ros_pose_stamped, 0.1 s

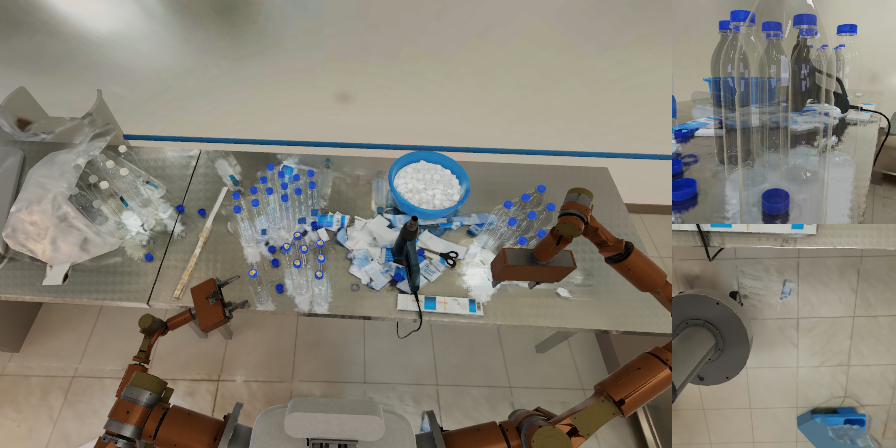R 358 -445 405, 4 -2 -100, 0 -100 2, 84. L 430 328 121, 43 -87 22, -90 -44 0, 84. Camera -82 0 1304, 56 1 -83, 4 -100 1
right_pose: {position: {x: 0.3582, y: -0.4450, z: 0.4053}, orientation: {x: 1.000, y: 0.001, z: 0.020, w: 0.008}}
right_gripper: {position: 0.0840}
left_pose: {position: {x: 0.4302, y: 0.3280, z: 0.1207}, orientation: {x: 0.531, y: -0.328, z: 0.663, w: 0.413}}
left_gripper: {position: 0.0840}

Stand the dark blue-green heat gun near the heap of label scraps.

right_pose: {position: {x: 0.3581, y: -0.4450, z: 0.4052}, orientation: {x: 1.000, y: 0.002, z: 0.020, w: 0.009}}
left_pose: {position: {x: 0.4261, y: 0.3378, z: 0.1295}, orientation: {x: 0.534, y: -0.328, z: 0.661, w: 0.413}}
